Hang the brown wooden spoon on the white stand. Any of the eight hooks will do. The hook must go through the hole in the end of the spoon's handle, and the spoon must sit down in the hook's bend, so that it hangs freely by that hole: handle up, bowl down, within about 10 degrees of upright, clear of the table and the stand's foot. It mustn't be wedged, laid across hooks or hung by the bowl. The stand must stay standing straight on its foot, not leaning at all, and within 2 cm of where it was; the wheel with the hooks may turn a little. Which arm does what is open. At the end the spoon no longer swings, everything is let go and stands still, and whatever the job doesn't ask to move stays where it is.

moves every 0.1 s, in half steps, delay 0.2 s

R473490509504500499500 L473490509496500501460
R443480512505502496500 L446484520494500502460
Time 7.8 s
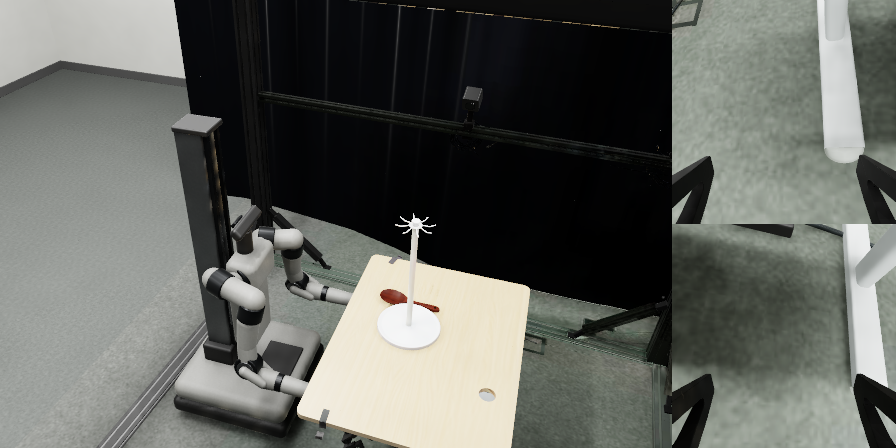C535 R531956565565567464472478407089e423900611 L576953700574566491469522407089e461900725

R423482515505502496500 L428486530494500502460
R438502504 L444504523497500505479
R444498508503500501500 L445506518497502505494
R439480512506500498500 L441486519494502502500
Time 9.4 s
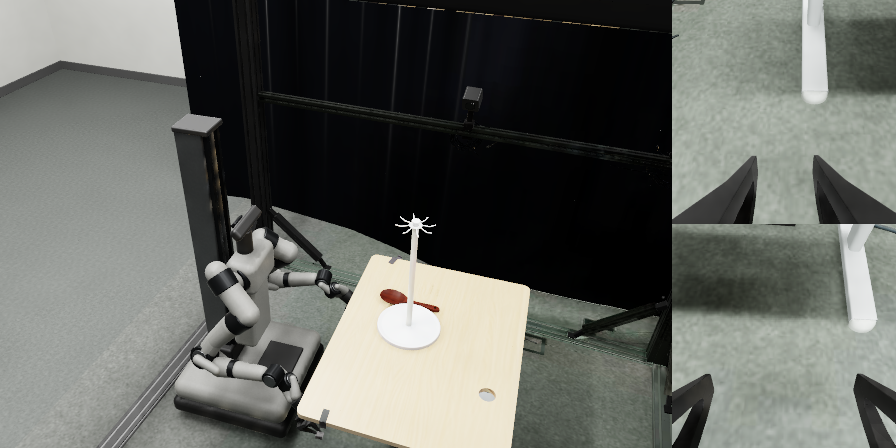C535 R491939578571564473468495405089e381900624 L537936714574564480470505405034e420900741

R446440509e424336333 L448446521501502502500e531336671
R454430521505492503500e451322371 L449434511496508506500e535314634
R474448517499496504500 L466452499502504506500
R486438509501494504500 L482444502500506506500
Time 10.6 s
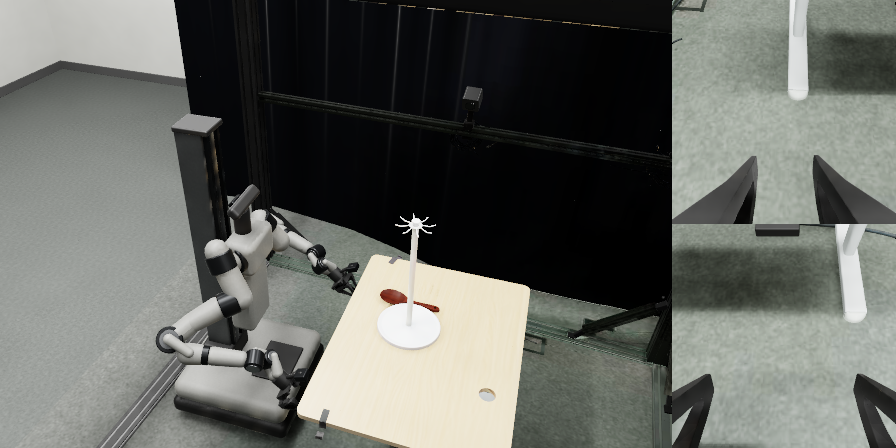C535 R478911581572565477468502405089e364856600 L525908718572564474468498405034e422855771

R501436496497502499500e499444504 L501442502500498500500
R509418489497498499500 L514420504501504497500
R496442506502500499500 L489448497501498502500
R499454498494500500500 L497462499
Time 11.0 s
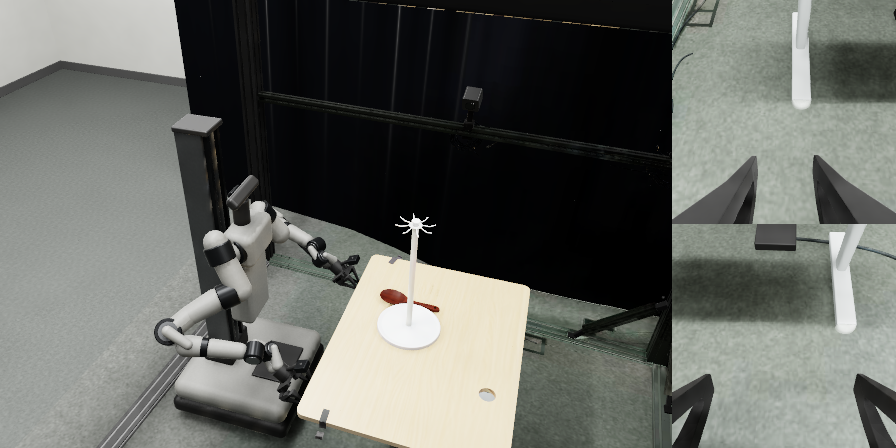C535 R478902582573565477468502405089e365847600 L525899718573564475468499405034e422846771

R503442501503498501500 L497448497499500503500
R500438500500500500500 L501444502500498500500
R513416489497496497500 L511422503499504498500
R497444505500500500500 L489446497501498502500
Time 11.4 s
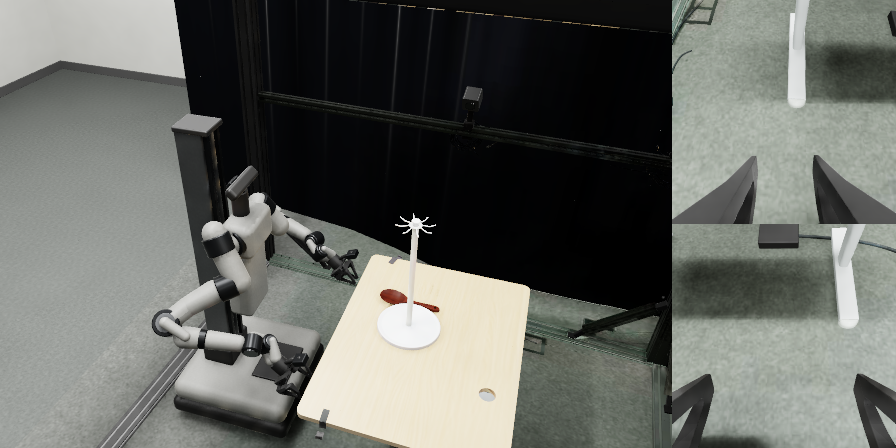C535 R478893582572565477468502405089e364838602 L524891718572564475469499405034e420837770

R496458501494500500500 L497460499
R502440499501498502500 L496448495499502503500
R498438494498502501500e498442501 L501444502500498500500
R508420487497498499500 L513422502500504500500
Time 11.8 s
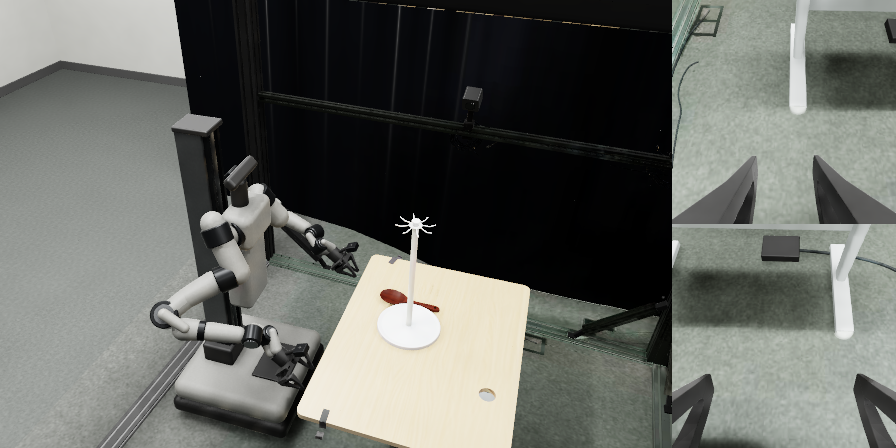C535 R478884583573565478469502405089e365828600 L523883717572565475469499405034e421828770

R499442503500500500500 L491446497501498502500
R498456501494500500500 L500460500505498496500
R502440499500498500500 L496450499499500503500
R498438494497502499500 L499444504500498500500
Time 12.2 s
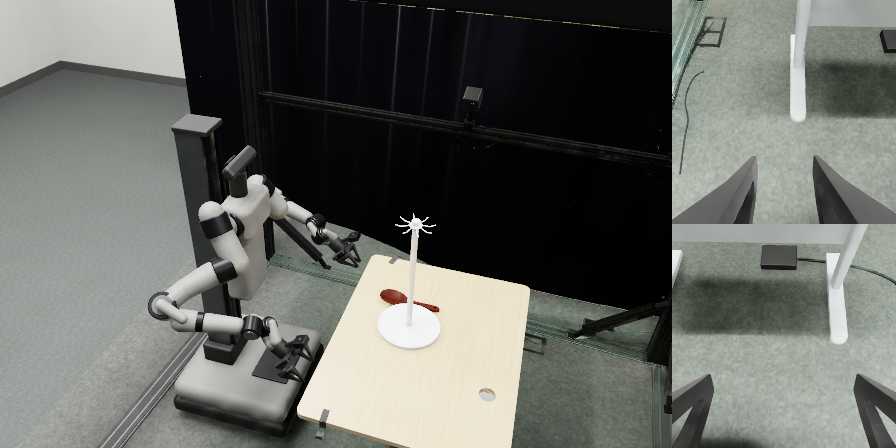C535 R479874582573565477469501405089e365818600 L525872718573564475468500405034e422817771

R509420489500498500500 L513422502499504498500
R497442503501500502500 L489448497501498502500
R497454499491500499500 L498462501
R503440501500498500500 L497448497499502503500
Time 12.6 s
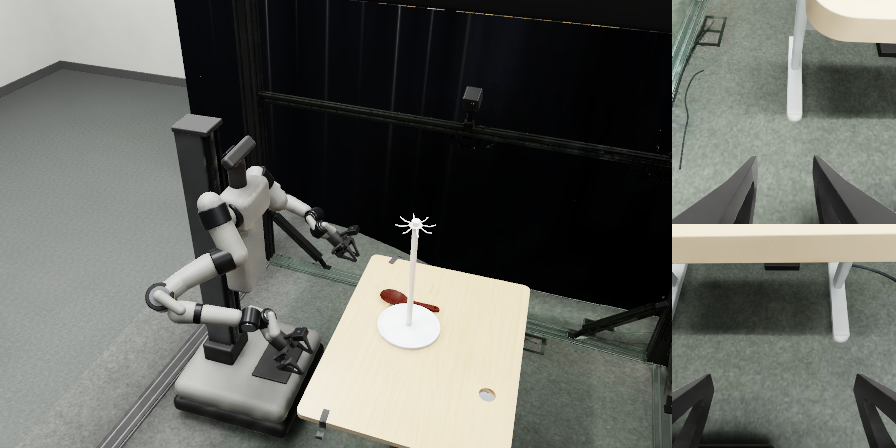C535 R478864581572565478469503405089e364809600 L525862718573564475469499405034e421809770

R497438499499502498500 L503444501501498502500
R511416488497498499500 L511422501502504499500
R497442503500500500500 L488450496501498504500
R496454501492500501500 L497464499506498498500
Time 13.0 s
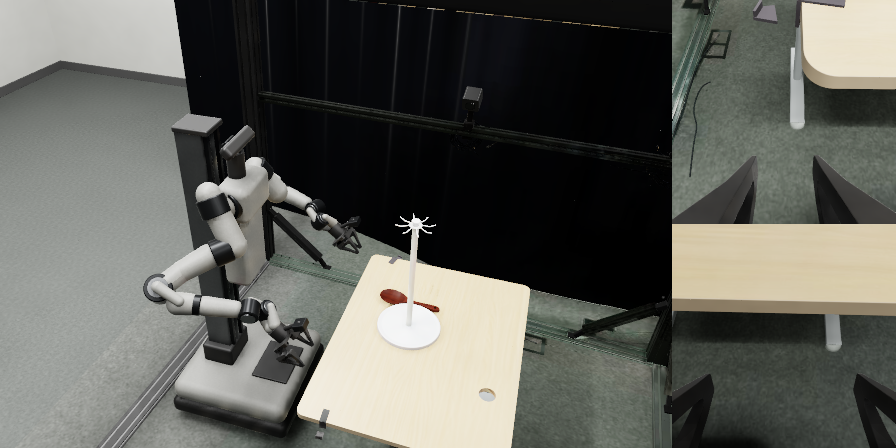C535 R478855581573565478469502405089e365800600 L525853718573564475468499405034e422800770

R497448505500500500500 L510456478499498504500
R497446499497502499500 L517450482501498504500
R506430492497498499500 L540422474502500499500
R498446501500500500500 L514452479504498505500e504490454
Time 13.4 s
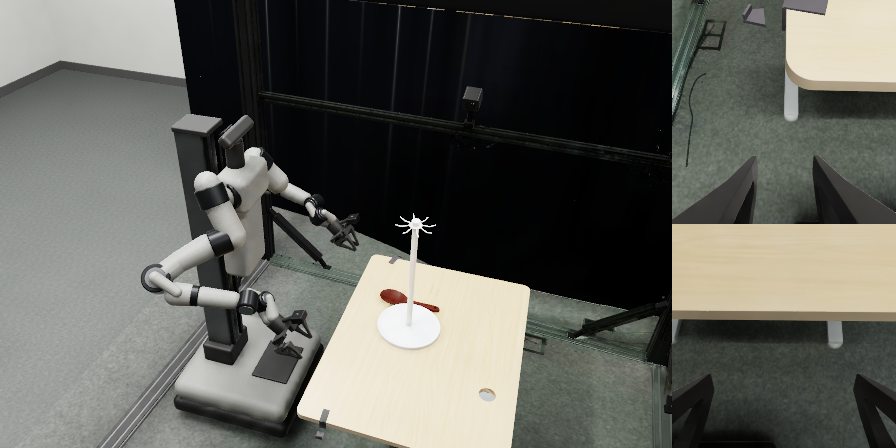C535 R478847582572565477469502405089e364791601 L525846715571566475468499405034e421795767

R501458497 L530462469503496503500
R499478503 L536478450502498508500
R499484498e500490513 L548480440501498508500
R499488498 L539478466e530528431
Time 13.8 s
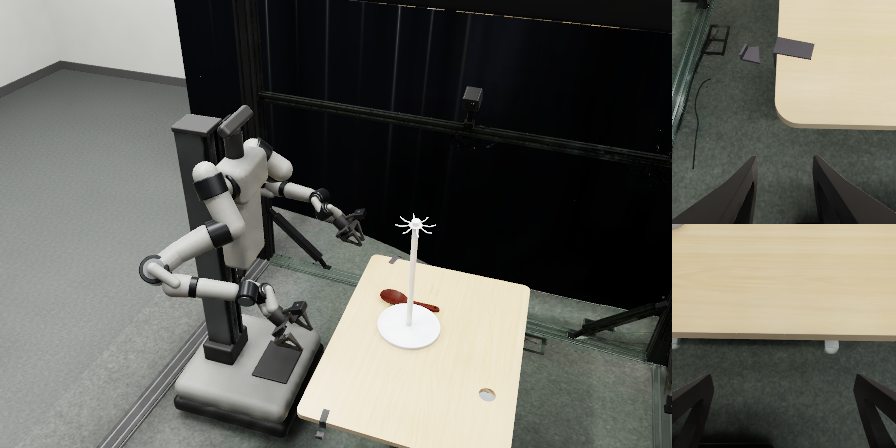C535 R478839582573565477469502405089e364783601 L529839708568569478469500405034e425796757

R501492496e499498509 L536486463499498504500
R501494497e499502511 L534504449502500512500
R499496498e499502511 L547496436503498510500
R499496496e499502511 L538488462
